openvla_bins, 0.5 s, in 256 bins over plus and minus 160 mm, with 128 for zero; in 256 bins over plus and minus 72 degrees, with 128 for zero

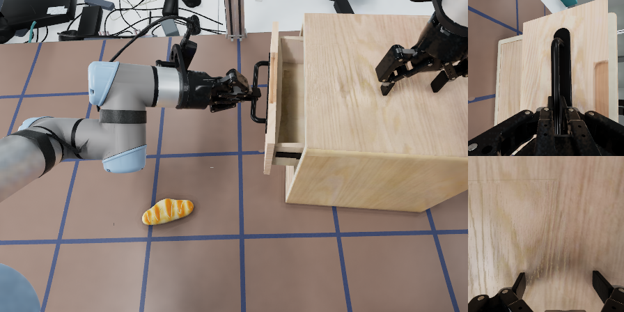R 320 -121 551, 5 42 91, 100 -5 -3, 88. L 43 -136 658, 89 -4 46, 42 -35 -84, 12. Camera 793, -5 -42 -91

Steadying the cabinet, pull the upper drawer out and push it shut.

128 128 128 128 128 128 254 109 127 129 128 128 128 1
